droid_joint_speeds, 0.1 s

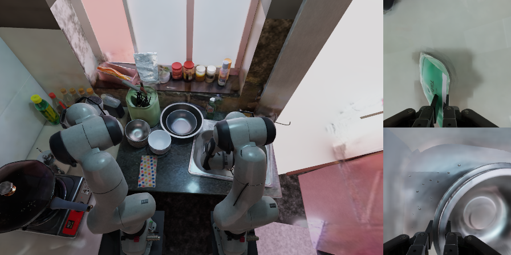R joints 9 29 -3 -152 3 184 -84, 393 -205 -71, 5 -1 -100, 100 -4 5, 20. L joints 18 22 12 -124 32 151 17, 506 581 95, -1 37 -93, -27 -90 -35, 11. Camera -168 -5 1225, 54 -2 -84, 0 -100 3

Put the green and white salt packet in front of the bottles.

[-0.01, 0.00, -0.01, 0.00, -0.01, -0.01, -0.01, 1.00, 0.00, -0.01, 0.00, -0.01, 0.01, 0.00, -0.01, 1.00]
